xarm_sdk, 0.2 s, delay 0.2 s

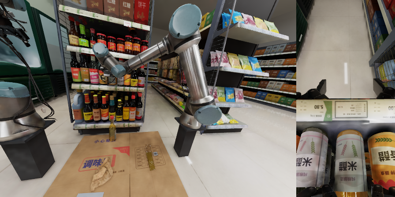R 364 125 591, 90 -1 -43, 1 100 0, 57. L 369 713 717, 48 0 -88, 0 -100 0, 88. Camera -461 -25 641, 92 -23 -31, -21 -97 10
right.set_servo_cartesian([363.7, 125.5, 590.7, 179.8, 64.6, 179.2])
right.set_gripper_position(551)
left.set_servo_cartesian([369.2, 712.6, 717.4, 179.9, -28.7, 0.0])
left.set_gripper_position(850)

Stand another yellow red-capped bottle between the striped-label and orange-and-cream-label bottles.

right.set_servo_cartesian([364.2, 125.3, 586.0, 180.5, 65.2, 179.8])
right.set_gripper_position(166)
